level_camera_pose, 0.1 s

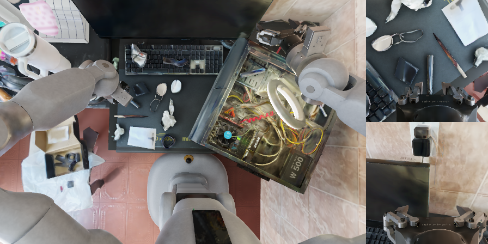R 300 660 357, -11 59 80, 99 -1 14, 102. L -224 905 154, 0 100 0, -62 0 -79, 42. Camera 971, 2 100 5, 100 -2 0
R575665339489559580599499514102 L444726288500600500438500421042

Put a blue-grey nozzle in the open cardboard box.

L444728289500600500438500421042
